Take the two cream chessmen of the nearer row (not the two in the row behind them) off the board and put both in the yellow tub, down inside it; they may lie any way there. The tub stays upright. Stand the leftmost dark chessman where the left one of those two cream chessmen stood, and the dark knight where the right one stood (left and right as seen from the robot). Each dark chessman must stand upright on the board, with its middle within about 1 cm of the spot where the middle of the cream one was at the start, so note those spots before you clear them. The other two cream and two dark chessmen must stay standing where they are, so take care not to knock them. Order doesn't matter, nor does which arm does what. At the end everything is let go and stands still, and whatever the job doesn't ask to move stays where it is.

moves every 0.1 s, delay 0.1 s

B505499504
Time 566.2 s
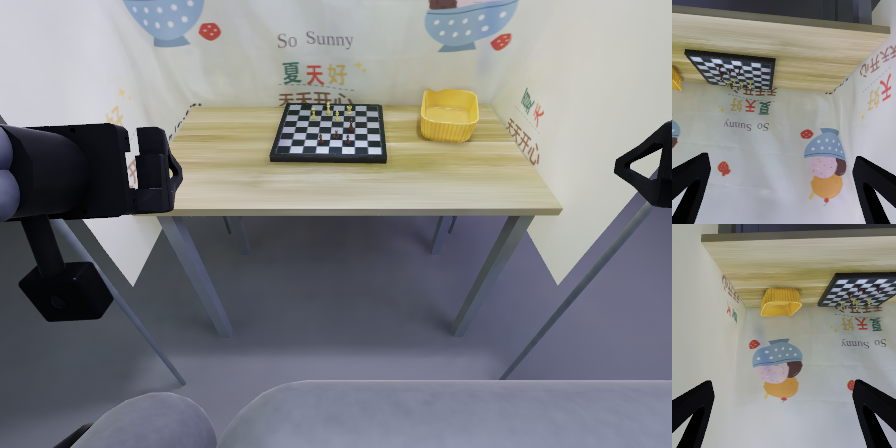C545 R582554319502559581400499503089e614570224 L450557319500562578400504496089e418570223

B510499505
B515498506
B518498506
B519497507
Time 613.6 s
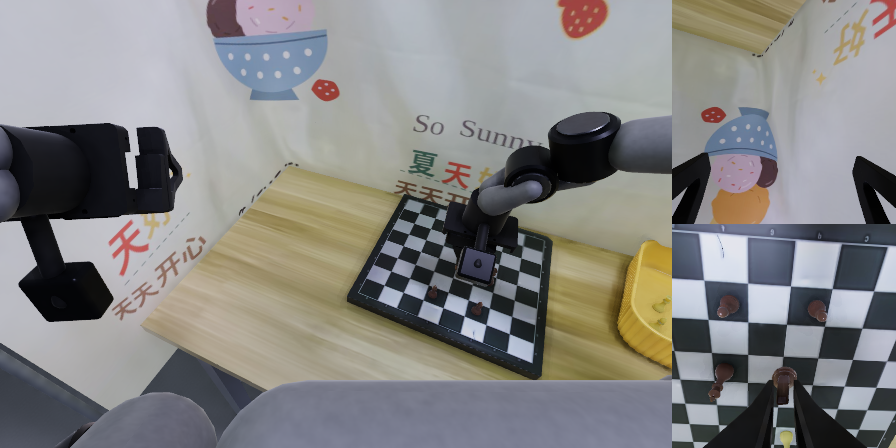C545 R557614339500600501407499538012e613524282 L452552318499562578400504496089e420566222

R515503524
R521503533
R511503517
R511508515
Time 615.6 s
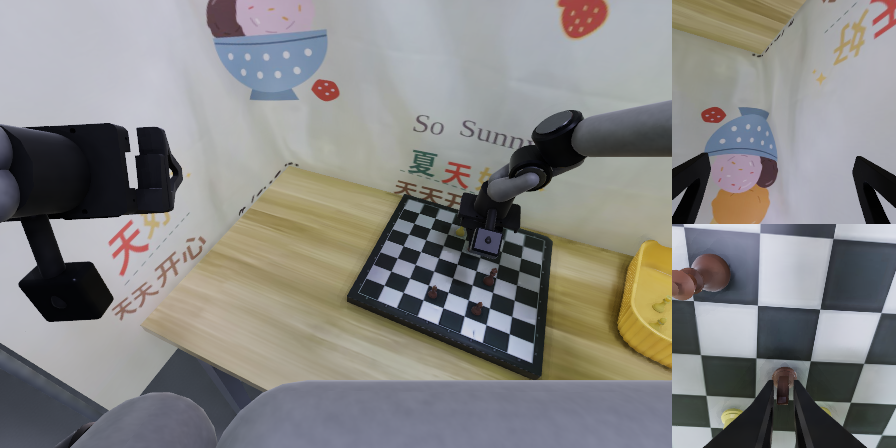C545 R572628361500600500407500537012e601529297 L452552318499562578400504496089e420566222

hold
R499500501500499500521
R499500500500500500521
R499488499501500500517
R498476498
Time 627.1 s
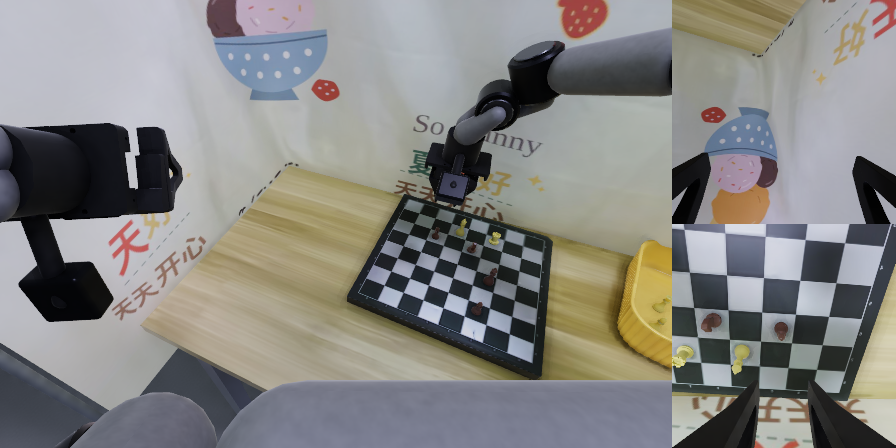C545 R554606369500600501407500536031e593522300 L452552318499562578400504496089e420566222

hold
hold
hold
hold
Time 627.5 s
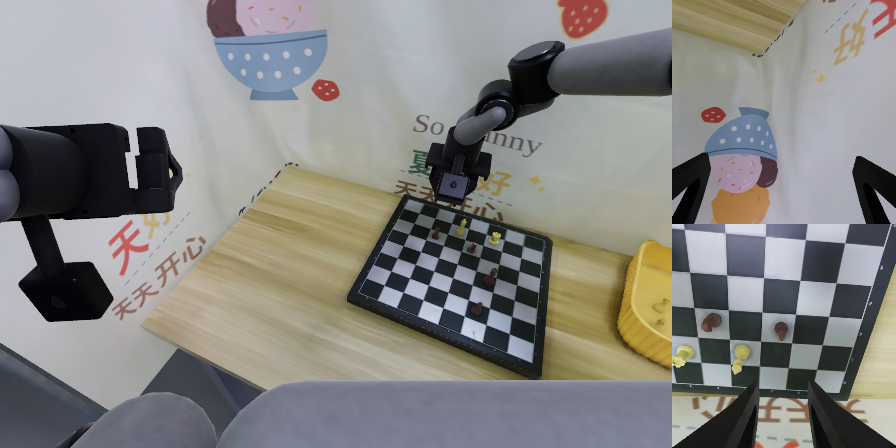C545 R554606369500600501407500536031e593522300 L452552318499562578400504496089e420566222

hold
hold
hold
hold
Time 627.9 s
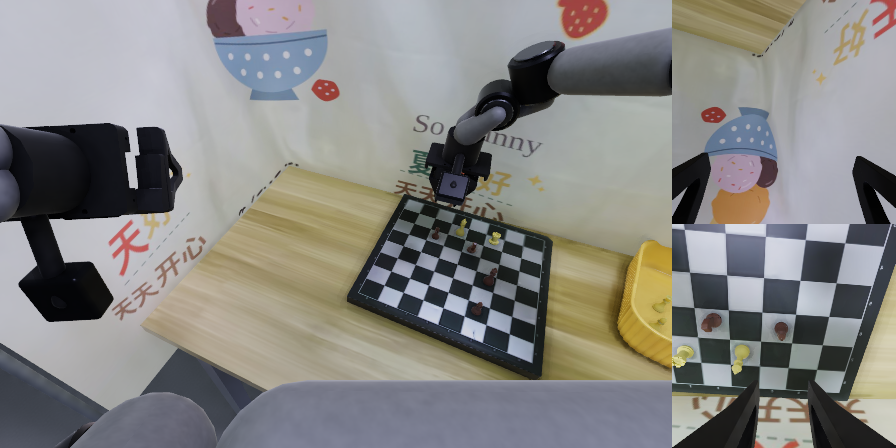C545 R554606369500600501407500536031e593522300 L452552318499562578400504496089e420566222

done
